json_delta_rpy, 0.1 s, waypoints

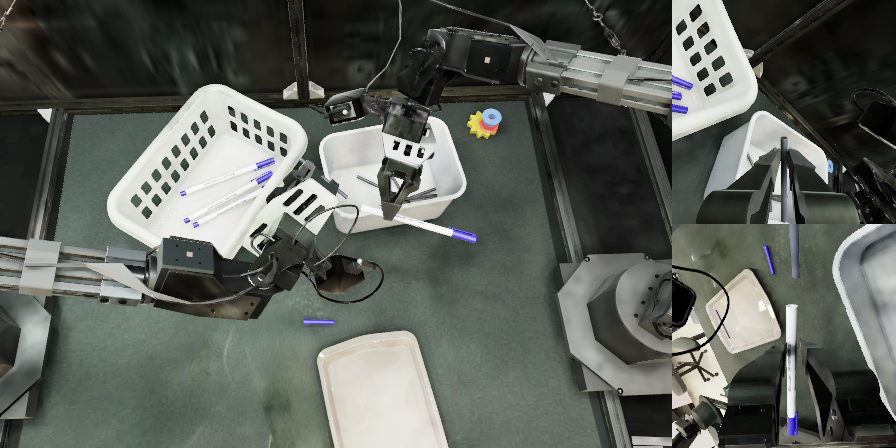R 138 -117 156, -52 27 -81, 77 -28 -58, 8. L 184 -10 189, 83 -28 -48, 23 -62 75, 4. Camera -154 -27 796, 40 -2 -92, -5 -100 1

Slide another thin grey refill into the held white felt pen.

{"right": {"position": {"x": -0.4, "y": 0.4, "z": -0.3}, "rotation": {"roll": 0.2, "pitch": 0.0, "yaw": -0.3}, "grip": 0.00}, "left": {"position": {"x": -3.8, "y": -5.6, "z": -1.8}, "rotation": {"roll": 0.0, "pitch": 0.6, "yaw": 0.4}, "grip": 0.00}}
